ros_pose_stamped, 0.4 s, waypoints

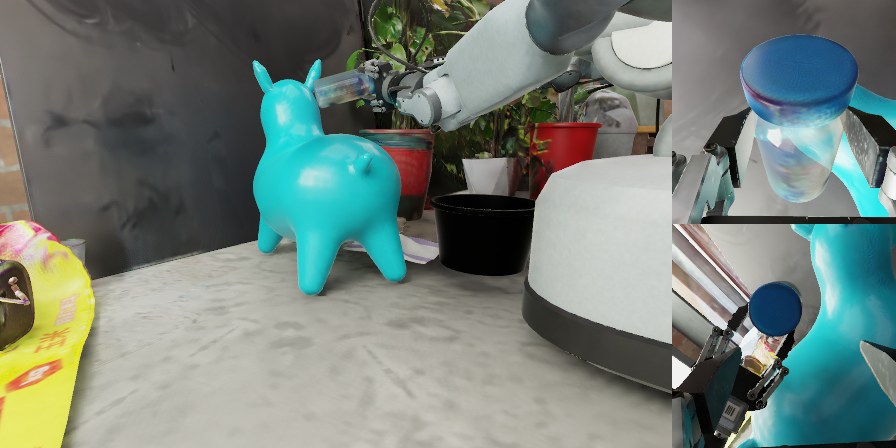R 380 -17 406, 72 68 -15, 48 -64 -60, 81. L 460 82 401, 94 -30 17, 5 -36 -93, 53. Camera -193 794 295, 70 -69 -20, -70 -71 0
right_pose: {position: {x: 0.3800, y: -0.0174, z: 0.4063}, orientation: {x: -0.758, y: -0.037, z: -0.497, w: 0.421}}
right_gripper: {position: 0.0810}
left_pose: {position: {x: 0.4597, y: 0.0816, z: 0.4005}, orientation: {x: -0.462, y: 0.449, z: -0.684, w: 0.342}}
left_gripper: {position: 0.0532}

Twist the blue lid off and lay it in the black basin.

right_pose: {position: {x: 0.3809, y: -0.0164, z: 0.4078}, orientation: {x: -0.756, y: -0.037, z: -0.498, w: 0.423}}
right_gripper: {position: 0.0812}
left_pose: {position: {x: 0.4570, y: 0.0675, z: 0.3945}, orientation: {x: -0.445, y: 0.455, z: -0.684, w: 0.357}}
left_gripper: {position: 0.0134}
